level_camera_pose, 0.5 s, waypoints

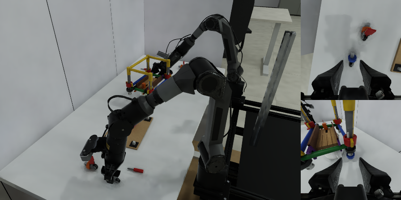R 18 571 1112, -71 44 -55, -61 1 79, 47. L -122 596 486, -18 98 4, 14 -2 99, 47. Camera 643, 0 55 84, 100 0 0
R504643528429544445439501579047 L470649371482598504514498599047

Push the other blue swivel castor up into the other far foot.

R504643528429544445439501579048 L467657372481598503512499599048
